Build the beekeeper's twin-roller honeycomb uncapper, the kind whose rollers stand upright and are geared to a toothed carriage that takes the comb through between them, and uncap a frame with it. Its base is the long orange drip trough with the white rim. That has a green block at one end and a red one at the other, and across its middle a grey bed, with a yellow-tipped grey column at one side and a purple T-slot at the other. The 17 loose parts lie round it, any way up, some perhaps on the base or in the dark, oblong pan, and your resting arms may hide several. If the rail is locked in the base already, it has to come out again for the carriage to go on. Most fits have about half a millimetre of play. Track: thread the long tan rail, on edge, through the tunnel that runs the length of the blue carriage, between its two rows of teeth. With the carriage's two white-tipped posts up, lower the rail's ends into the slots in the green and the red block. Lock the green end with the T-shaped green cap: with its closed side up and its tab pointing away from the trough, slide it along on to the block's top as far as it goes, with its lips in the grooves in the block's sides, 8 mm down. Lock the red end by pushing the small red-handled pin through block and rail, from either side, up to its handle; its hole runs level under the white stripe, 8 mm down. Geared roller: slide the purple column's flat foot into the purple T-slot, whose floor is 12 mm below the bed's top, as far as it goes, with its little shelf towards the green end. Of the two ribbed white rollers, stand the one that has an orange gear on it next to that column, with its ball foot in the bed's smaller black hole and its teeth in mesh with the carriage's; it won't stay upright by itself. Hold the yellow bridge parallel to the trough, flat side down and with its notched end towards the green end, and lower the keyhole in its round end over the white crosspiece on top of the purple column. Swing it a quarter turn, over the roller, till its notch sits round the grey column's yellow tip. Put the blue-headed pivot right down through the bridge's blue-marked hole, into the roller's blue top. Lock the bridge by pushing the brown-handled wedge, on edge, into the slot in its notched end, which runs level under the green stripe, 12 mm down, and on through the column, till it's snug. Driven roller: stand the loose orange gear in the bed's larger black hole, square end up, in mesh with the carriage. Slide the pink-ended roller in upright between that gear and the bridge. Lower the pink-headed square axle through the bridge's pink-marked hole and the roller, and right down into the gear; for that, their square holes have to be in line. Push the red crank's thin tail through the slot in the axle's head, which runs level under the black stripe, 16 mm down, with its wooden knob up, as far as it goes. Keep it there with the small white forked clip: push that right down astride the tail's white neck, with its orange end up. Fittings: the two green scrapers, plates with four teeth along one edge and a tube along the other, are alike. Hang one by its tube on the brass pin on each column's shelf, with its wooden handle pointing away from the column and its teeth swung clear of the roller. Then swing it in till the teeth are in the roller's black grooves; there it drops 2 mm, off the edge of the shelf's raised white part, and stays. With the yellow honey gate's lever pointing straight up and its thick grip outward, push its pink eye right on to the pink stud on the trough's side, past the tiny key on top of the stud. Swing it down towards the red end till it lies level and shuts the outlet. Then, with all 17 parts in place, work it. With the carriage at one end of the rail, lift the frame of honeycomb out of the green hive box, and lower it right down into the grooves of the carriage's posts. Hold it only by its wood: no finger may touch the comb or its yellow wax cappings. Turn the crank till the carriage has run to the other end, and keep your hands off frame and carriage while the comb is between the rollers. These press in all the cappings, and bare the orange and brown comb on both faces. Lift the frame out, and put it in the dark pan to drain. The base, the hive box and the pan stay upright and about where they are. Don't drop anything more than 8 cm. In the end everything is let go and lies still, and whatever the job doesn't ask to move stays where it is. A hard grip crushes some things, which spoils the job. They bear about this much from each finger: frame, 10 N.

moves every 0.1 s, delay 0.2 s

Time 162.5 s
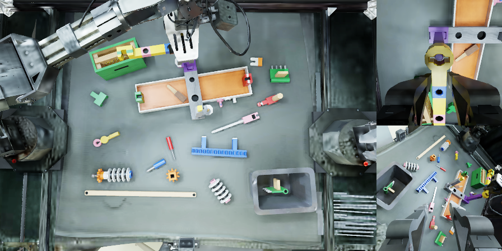C586 R572591245429570498451453574032 L491633308495600502485498599020

R490504500501501496500 L498485503
R490504502501501496500 L499485503501500497490
R490504502502501496500 L498485503
R490504503501503497500 L498485503502500497490
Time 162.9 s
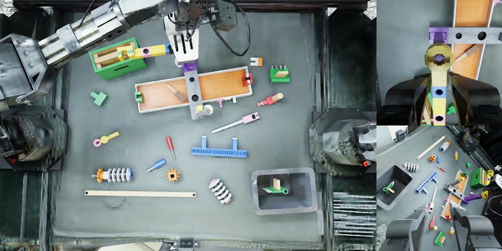C586 R572591244429570497450453573032 L491634308495600502485498599020

R490503501501501497500 L499485504502499497490
R490504501502501497500 L499486504502499497490
R490504502502502497500 L499485503502500497490
R490504501501501496500 L499485504502500497490
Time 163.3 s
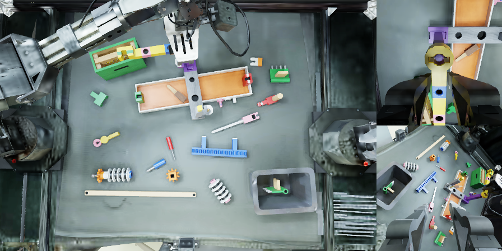C586 R571591245429570498452452574032 L491634308495600502485498599020

R491505501502501496500 L499485503502500497490
R490505503502502496500 L499485503502499497490
R490504502502502496500 L499485503502499497490
R490504501501501496500 L499485504502500497490
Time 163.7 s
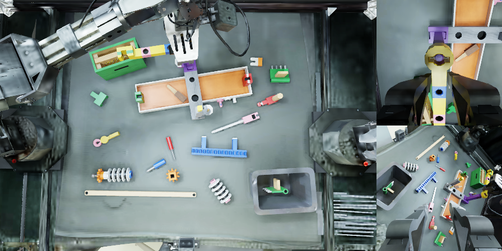C586 R571591245429570498451452573032 L491634308495600502485498599020

R491504501501501497500 L499485504502500497490
R490504502501502496500 L499485503502499497490
R490504502502502497500 L499485503502500497490
R490504502502501497500 L499485503502500497490
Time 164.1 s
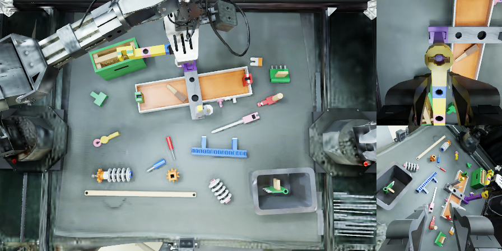C586 R571591245429570498451453574032 L491634308495600502485498599020

R490504501502501496500 L499485503502500497490
R491505502502502496500 L499485503502499497490
R491505502501502496500 L499485503502499497490
R490504501501501496500 L499488503
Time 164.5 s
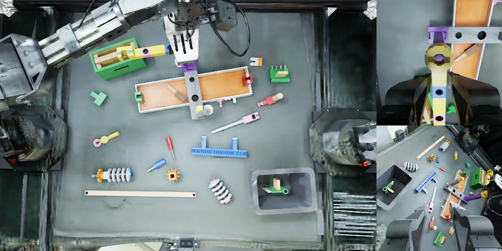C586 R571591245429570498452452574032 L491633308495600502485497599020

R490504502502501496500 L499488503
R490504503502502497500 L499488503
R490504501501501497500 L499489503
R490504501501501497500 L499489503
